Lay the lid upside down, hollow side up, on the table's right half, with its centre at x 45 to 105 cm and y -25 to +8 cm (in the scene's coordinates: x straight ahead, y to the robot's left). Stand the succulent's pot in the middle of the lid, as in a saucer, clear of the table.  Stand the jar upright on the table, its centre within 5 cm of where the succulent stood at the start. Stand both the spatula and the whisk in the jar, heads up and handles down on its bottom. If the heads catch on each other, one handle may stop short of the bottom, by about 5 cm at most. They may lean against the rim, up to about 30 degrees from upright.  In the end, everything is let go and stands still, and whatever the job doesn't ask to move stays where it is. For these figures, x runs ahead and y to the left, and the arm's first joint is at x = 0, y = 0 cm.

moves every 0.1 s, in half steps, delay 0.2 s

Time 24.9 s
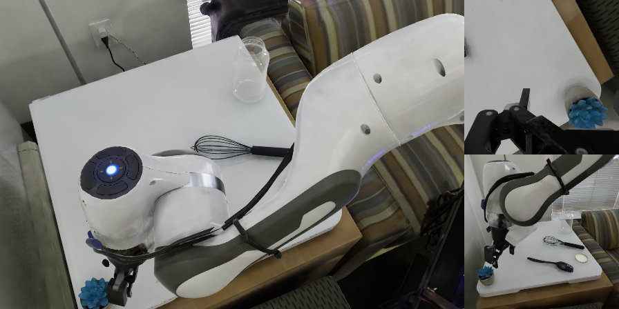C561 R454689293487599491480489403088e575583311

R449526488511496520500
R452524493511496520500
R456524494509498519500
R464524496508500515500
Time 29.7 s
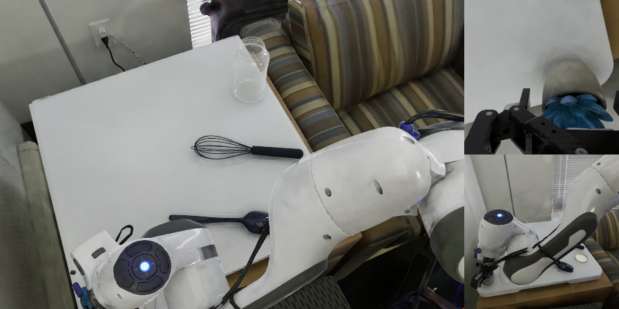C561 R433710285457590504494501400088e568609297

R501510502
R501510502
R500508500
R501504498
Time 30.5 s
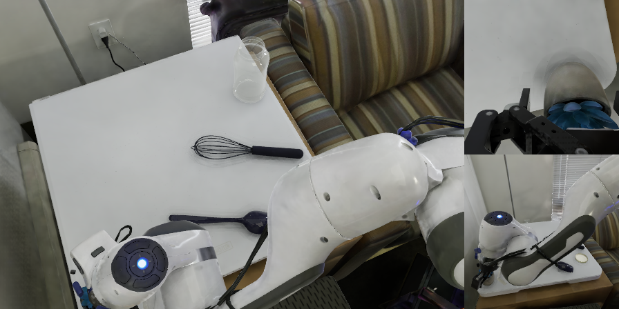C561 R433712286458591503495500400088e568611296

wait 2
R502500501500500500460
R502500501500500500460
R502500501500500500460
R502500501500500500460
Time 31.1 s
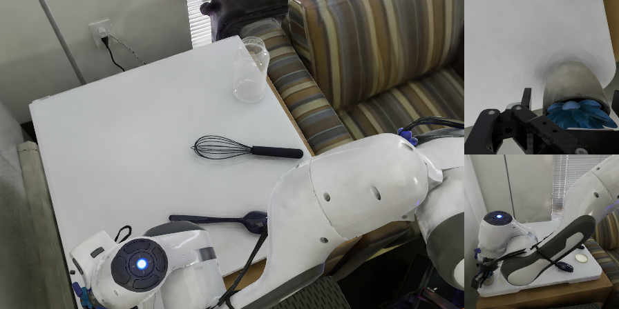C561 R433712285458591503495500400080e568611296

R502500501500500500460
R502502499500500500460
R502502499500500500460
R502502499500500500460
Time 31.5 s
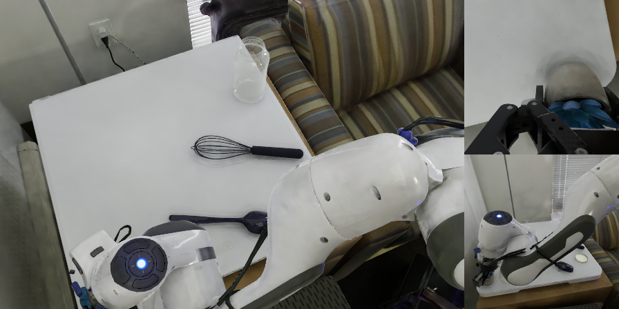C561 R433711286458591503494500400063e568611296

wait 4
R504486501
R504472501500502500490
R516446509500508500490
R527420516500514500490
R550396536500524500490
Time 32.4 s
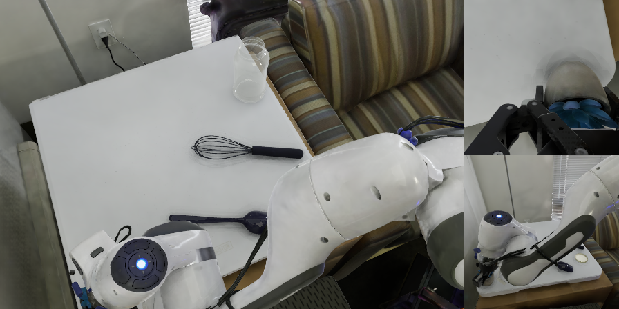C561 R433711285458591502494500400063e568610296

R574384555502528501490
R593398569504528501490
R609418573504526499490
R616434570504524499490
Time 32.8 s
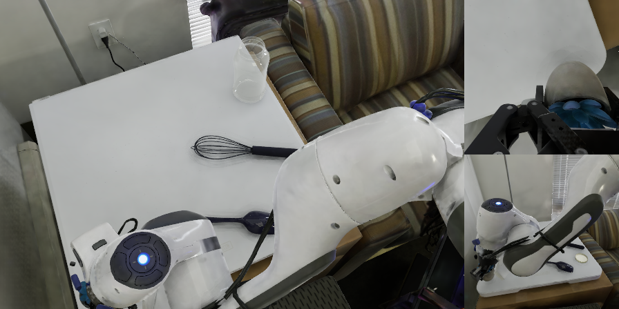C561 R436701287458591505485498401063e569597299

R592452552502516501490
R589456547502516501490
R589458547501514502490
R594456550501516502490
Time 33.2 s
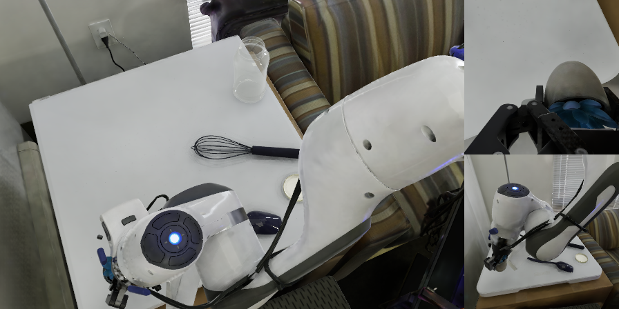C561 R448694296460591510475500403063e573579302

R576458541501512504490
R577458544501512504490
R581458547501514504490
R590460551501514504490
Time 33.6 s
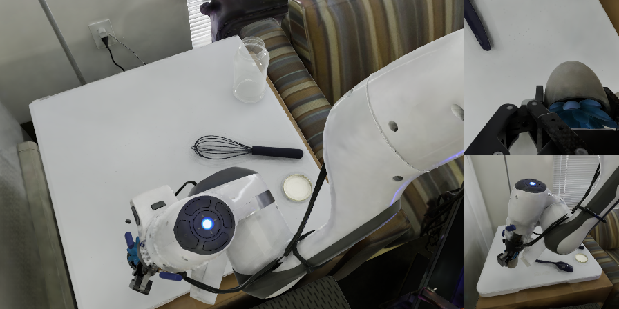C561 R459693302462592512469500405063e578570303

R572462540501512504490
R574462541501512504490
R576464541501512504490
R585464546501512504490
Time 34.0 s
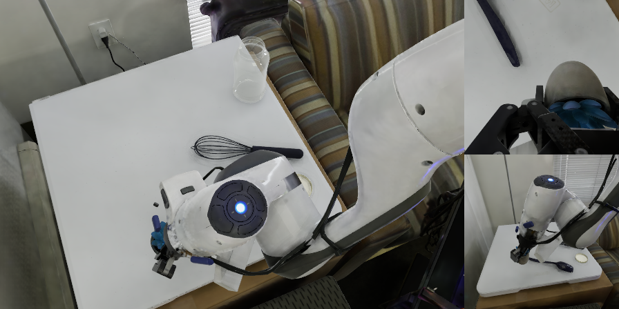C561 R469691308463592515464500407063e582563303

R567466537501510504490
R569466537501510504490
R571466536500512506490
R580468540500514506490
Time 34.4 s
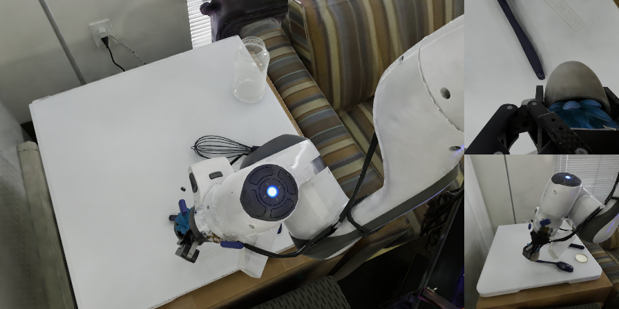C561 R480691315464592517459501409063e586557303

R564470532500510506490
R566470530501510504490
R570472533501512504490
R579474538500512506490
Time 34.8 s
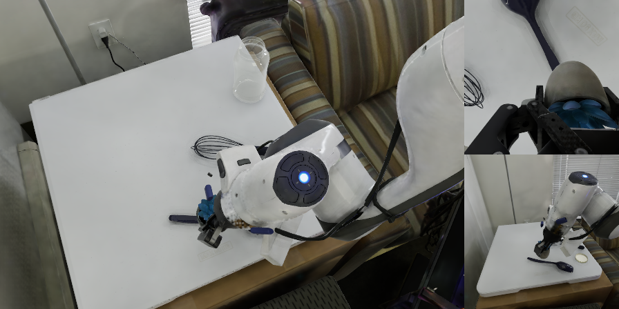C561 R491690321465592519454501411063e589552302

R561472529500510506490
R563474529498510506490
R564476530498512506490
R574480534498514506490
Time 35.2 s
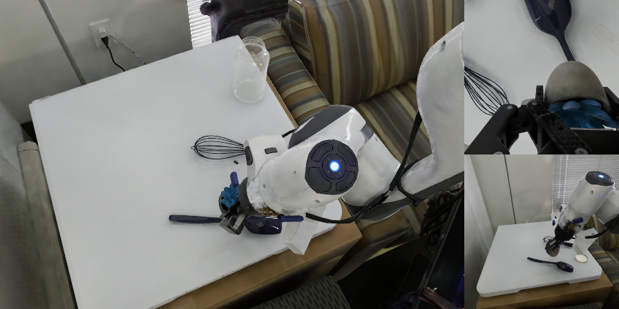C561 R501691327466591521450501414063e591550300

R557480526499510504490
R558484524499512504490
R559488526499512504490e481510416
R570494533498514506490
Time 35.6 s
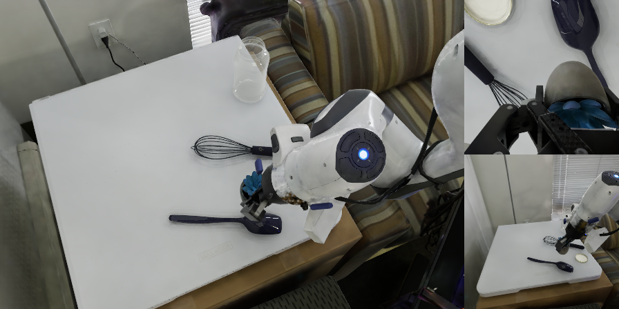C561 R511691333467591524445502417063e591549294

R550498524499510504490e477520430
R549512528499514502490e477524448
R550520530499514502490
R556518538499514504490
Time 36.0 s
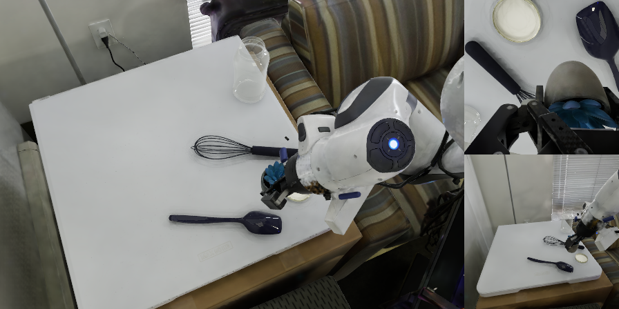C561 R521691338468591526439501421063e588551284

R545514533501510504490
R536514528501510502490e486518490
R525512521501508502490e490512497
R518510517501508504490
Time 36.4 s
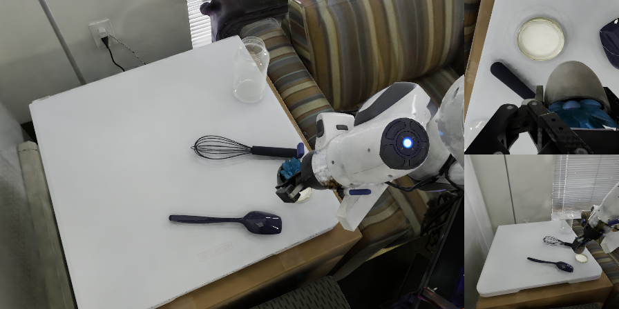C561 R530695343470591528432501426062e585554280

R515508512499506504490
R510508509499504504490e496504507
R506506508499502504490
R502506507498502506490
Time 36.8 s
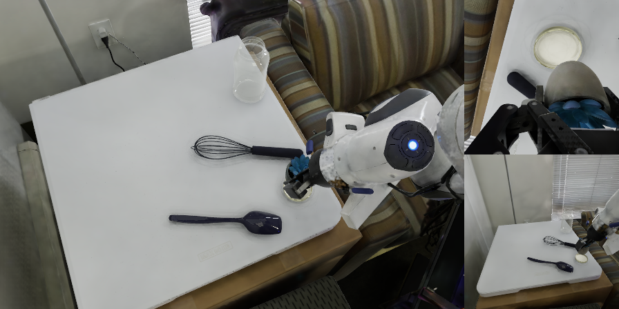C561 R535697346473591530428502430062e583556279

R500506506498504506490
R500508508498504506490e496504514
R498508506e498502516
R495504503
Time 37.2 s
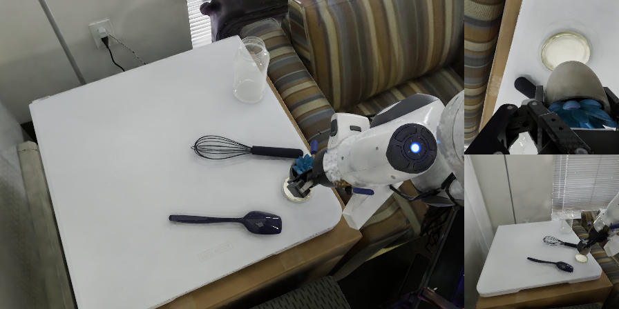C561 R537699347473591532426502433062e583558279

R495500503
R491496504
R489494501
R487494501
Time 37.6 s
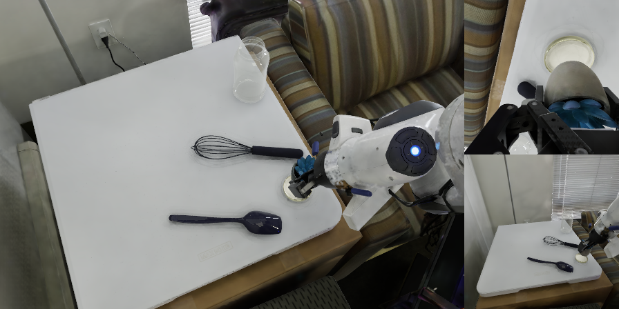C561 R538701347474591532425502434062e582558280

R487494501
R489494501
R493494502
R496496501
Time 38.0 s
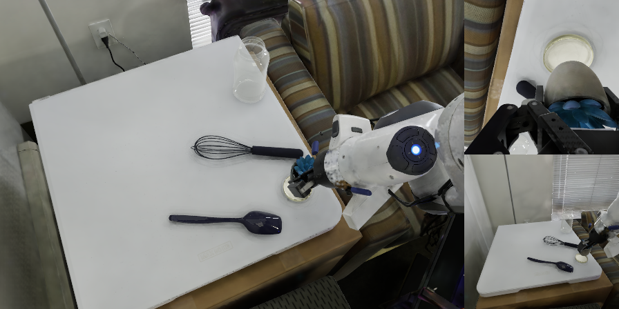C561 R537700347472591532425501433062e582558280

R496496499
R497496497
R497496497
R496496499
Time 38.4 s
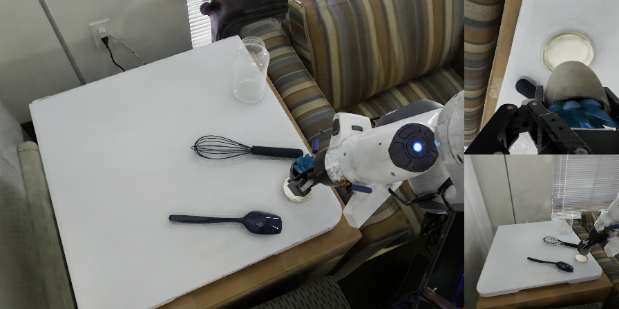C561 R537700348471591531426500433062e582558281

R496496499
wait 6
R503520503501502496490
R503534503
R503538505
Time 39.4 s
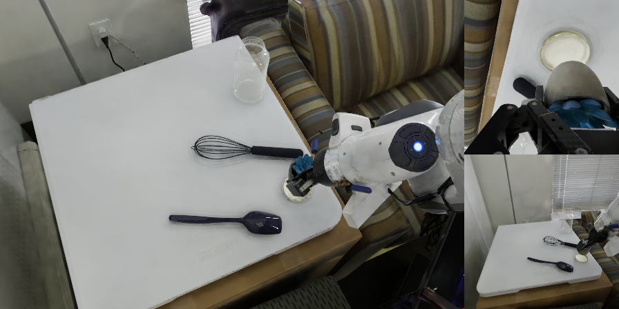C561 R536700347471591531426499433062e582558281

R502544509
R501546513
R499544512e474542505
R497538510e477536508
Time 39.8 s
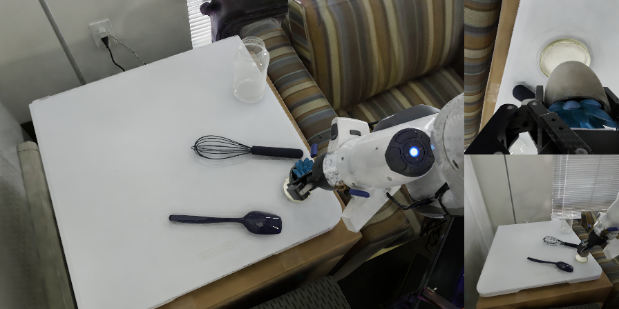C561 R537703347473591531425500434062e581560281

R497534510
R497532510
R497524510
R497524510
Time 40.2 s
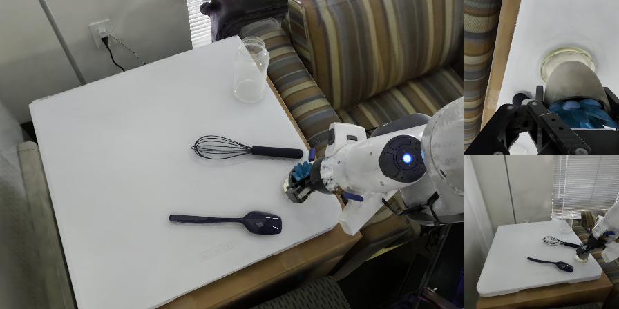C561 R537707347474591531425501434062e579562282

R496524507
R496526507
R496526507e484526512
R498524508e486524513
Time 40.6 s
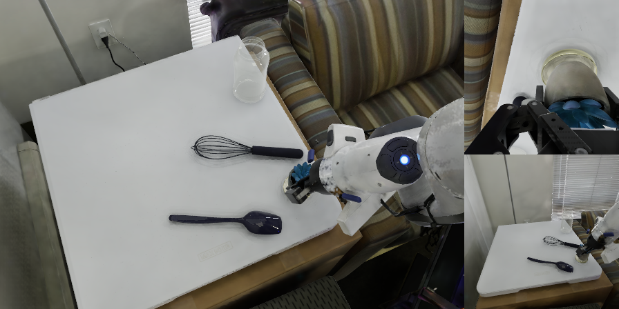C561 R537708347474591532425501434062e578564282

R498520508
R500514508
R500512508
R498510506
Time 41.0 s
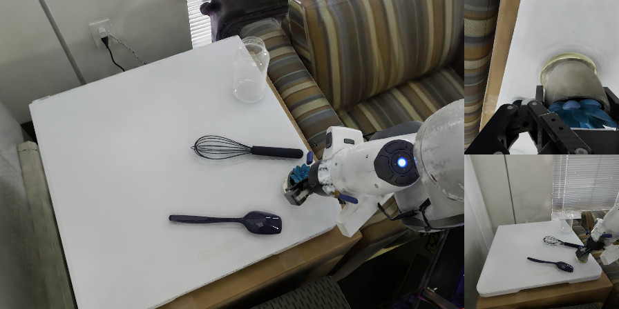C561 R537710347474591532425501434062e578565283

R499510504
R499510504
R499508502
R499504502
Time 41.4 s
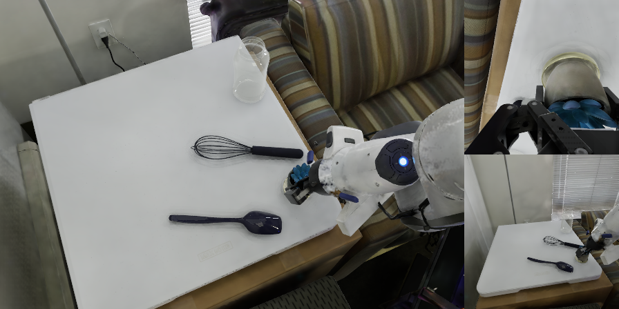C561 R537711348473591531425501434062e577565284

hold
hold
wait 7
R500504500500500500526
R500504500500500500526
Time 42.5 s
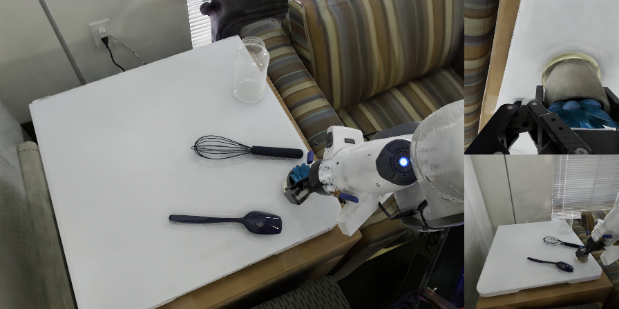C561 R537711348472591531425500434062e577567284

R500504500500500500526
R500502500500500500519
R501496498499502502510
R499492496
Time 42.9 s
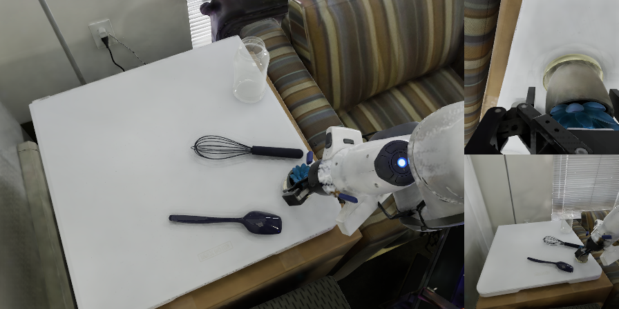C561 R537712348473591532426501433082e576567283

R499492496
R501492496
R503494497
R503494495
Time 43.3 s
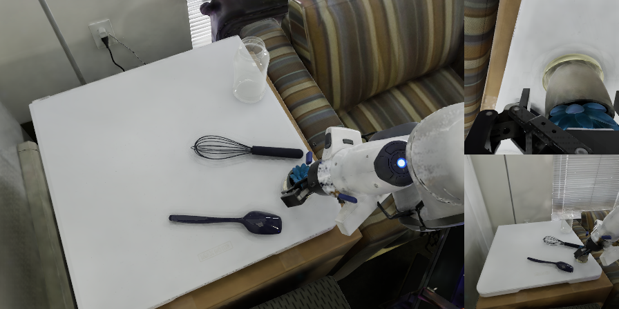C561 R536712348472591532426501433088e576568283

R503494495
R503494495
R503494495
R506480491
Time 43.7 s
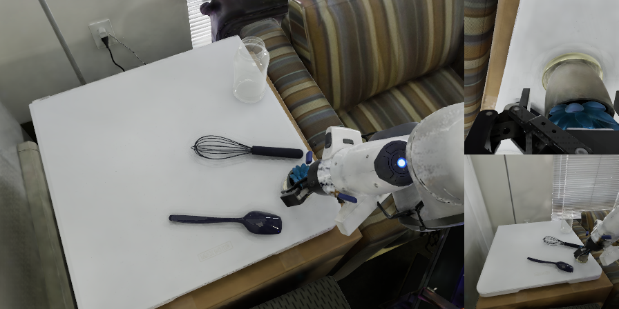C561 R536712348472591532425500434088e576568283

R509464488
R514438487
R518414486501498496500
R520388495502492494500e591376516
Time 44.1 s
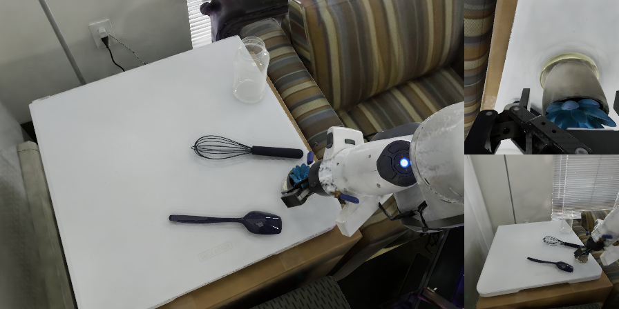C561 R536710347471590531425499434088e578565283

R520370501500486492500
R512360526498480491500
R504354549496476491500
R499378566496476493500
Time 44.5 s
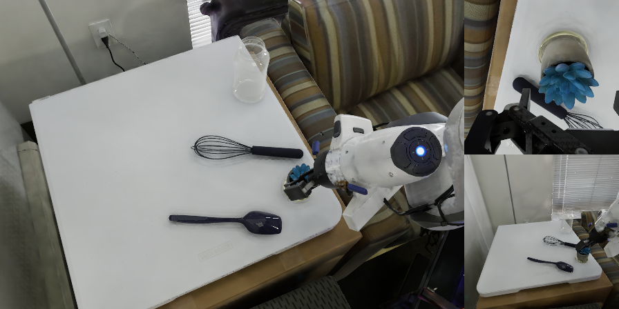C561 R536697347471590532426499433088e587553285

R493394581501478496500
R487414588505480497500
R482434582505480495500
R474454582504480493500
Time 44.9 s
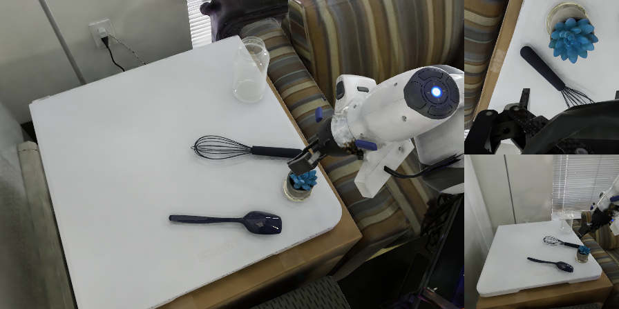C561 R536681353469592525431497427088e607538300

R469462591504480493500
R467466601504480493500
R473478584502484494500
R469486583500484494500
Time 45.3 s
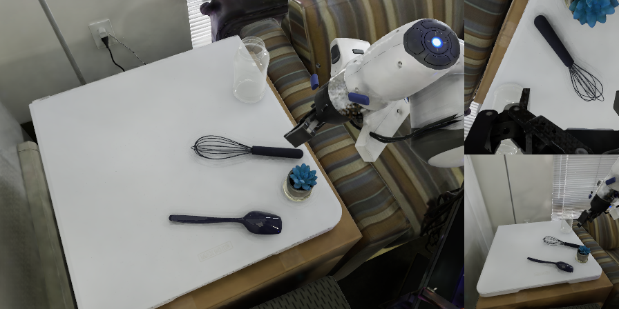C561 R533672364468592524437499422088e618535311

R465496586500484494500
R458498596497484495500
R461502585497486497500
R457506590497486497500
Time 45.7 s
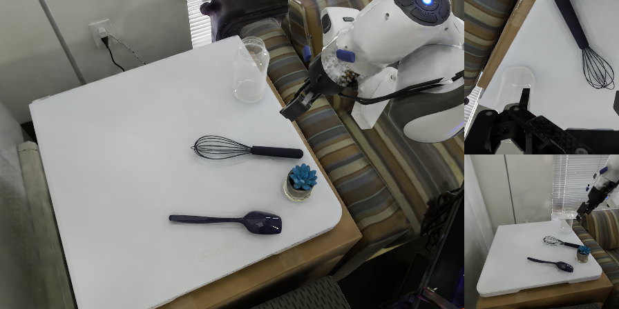C561 R530667375469592524442501418088e623535316

R456508594497484497500
R452508601497484497500
R458508588497486497500
R457512592494484498500
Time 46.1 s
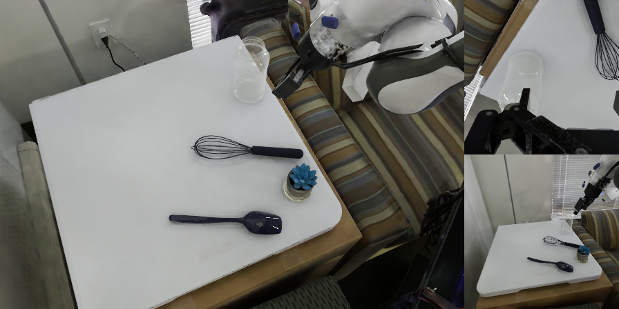C561 R526665386469592522447502415088e623539323

R456516596495482497500
R455516600494480498500
R459518590494484498500
R464520581494484498500
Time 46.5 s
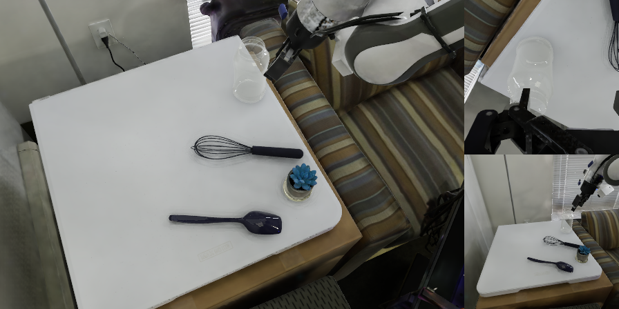C561 R522665397469593519453502412088e623544331

R469522570494484498500
R471520563496486499500
R474518557496488501500
R478518550496490501500
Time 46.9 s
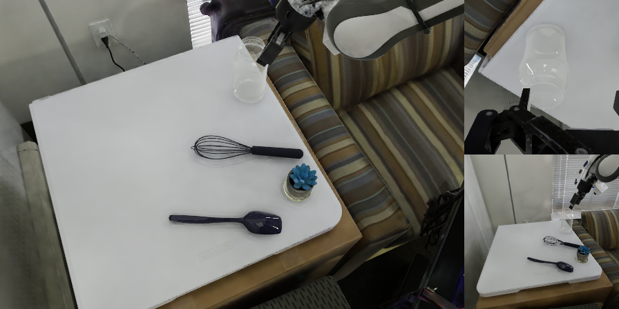C561 R518666406469594516459502409088e623550338

R482516545496490499500
R488516538496492499500
R489516534496492499500
R491516535496490499500
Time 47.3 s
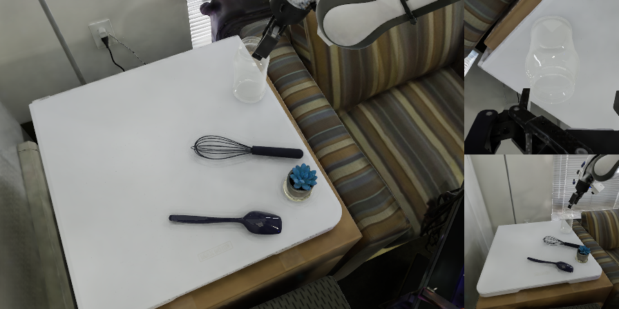C561 R516667410468594515463502407088e622554341

R490518537496490499500
R493516535496492499500
R494516531496494501500
R495514526496496501500
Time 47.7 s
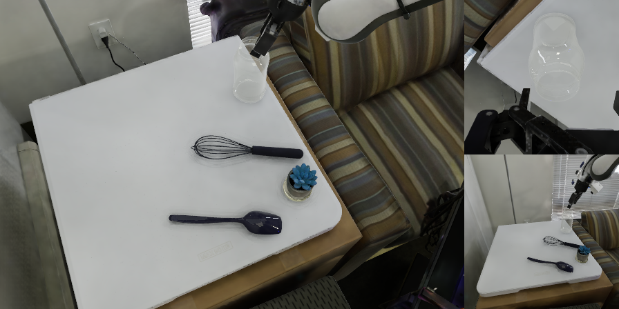C561 R515667412468594513466502406088e622556343

R496514522
R499512520
R499512518
R500510516
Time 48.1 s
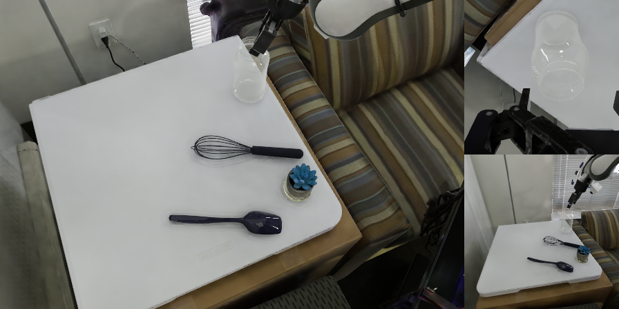C561 R514668414468594513467501406088e621558344

R499508512
R498504506
hold
hold
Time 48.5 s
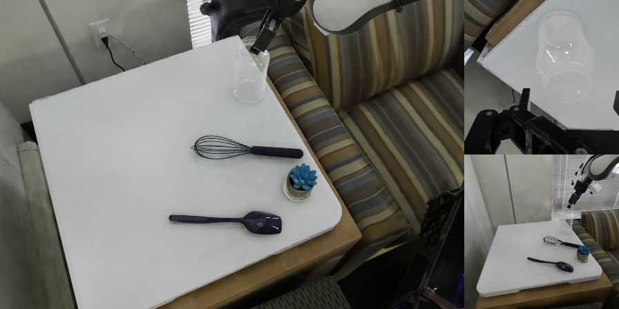C561 R514669416468594511468500405088e622560346

R501496496
R502498499
hold
R504498499
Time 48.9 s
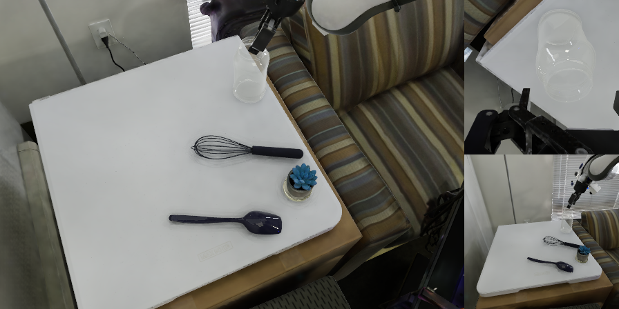C561 R514669416467594511468500405088e622561346

R504498499
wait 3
R500514500
R498524501
R495534503501498498500
R493538502
R489538503
R486534507
R483530510
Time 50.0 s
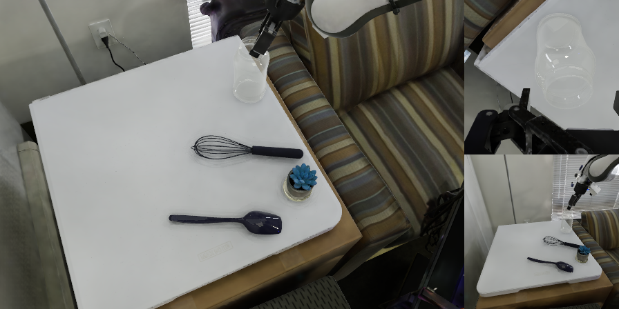C561 R514673415468594509468499405088e621562347

R482530514
R482530514
R481528516506500502500
R482522514506500502500
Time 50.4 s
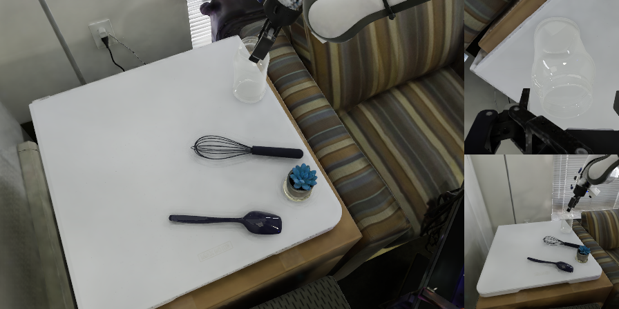C561 R514675415469595508468498405088e620563347

R484516514508500502500
R484512514507500504500
R486510515507500504500
R486510515505500503500
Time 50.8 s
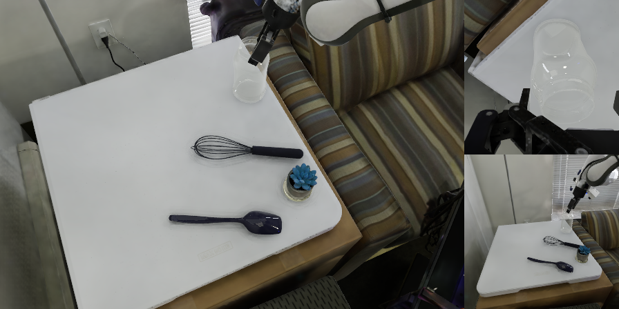C561 R514677415469595508468498405088e619564348

R489510511
R489508510
R494504507
R497502503
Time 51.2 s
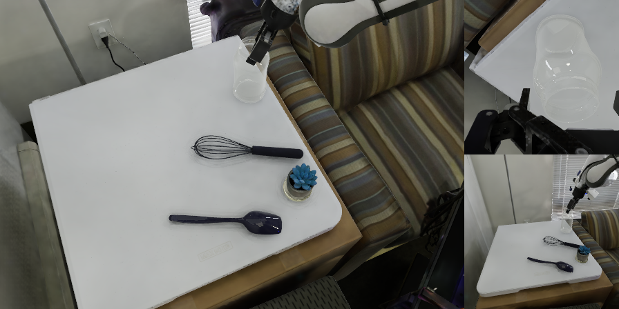C561 R513678416468594510469499405088e619565348

hold
hold
hold
hold
